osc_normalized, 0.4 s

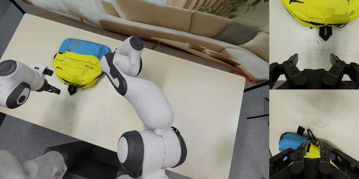R 661 59 89, -2 44 -90, -97 -24 -9, 30. L 393 322 139, -1 1 -100, -3 -100 -1, 81. Camera 324 -178 1003, 23 7 -97, 28 -96 0

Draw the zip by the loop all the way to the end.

[-0.025, -0.001, 0.017, 0.048, 0.013, -0.032, 0.31, -0.026, 0.035, 0.061, 0.000, 0.000, 0.000, -0.90]
